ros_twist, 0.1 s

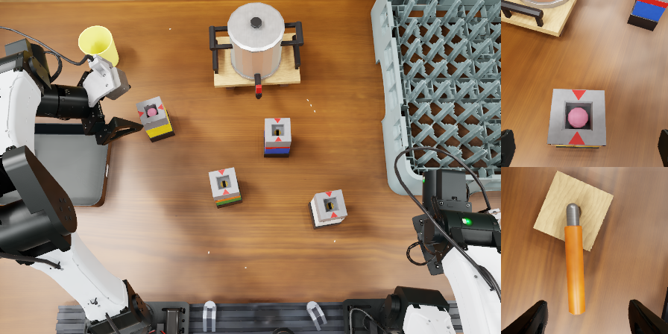R 130 -329 92, 3 -38 -92, -98 -19 4, 55. L 400 262 146, 23 -72 -66, -94 -34 5, 92. Camera 33 24 898, 30 0 -95, -1 -100 -1

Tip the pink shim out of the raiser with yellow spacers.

right_twist: {linear: {x: -0.001, y: 0.000, z: -0.005}, angular: {x: -0.04, y: 0.00, z: -0.02}}
right_gripper: {position: 0.055}
left_twist: {linear: {x: 0.007, y: -0.001, z: -0.055}, angular: {x: 0.10, y: -0.10, z: -0.05}}
left_gripper: {position: 0.093}
